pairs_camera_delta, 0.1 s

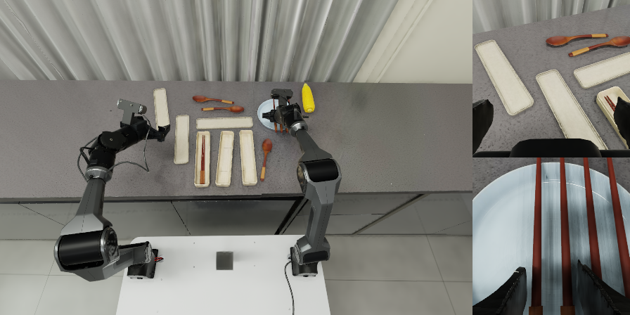R 174 -168 1024, -1 -11 99, 100 3 1, 34. L -274 -113 824, 29 -40 87, 94 31 -17, 97. Camera 826, 2 -51 -86

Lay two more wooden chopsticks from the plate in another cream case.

R: position x=-1 y=+1 z=+2 rotation rx=-0.2 ry=+0.3 rz=-0.2 grip=-12 | L: position x=+0 y=+0 z=+0 rotation rx=+0.0 ry=+0.0 rz=+0.1
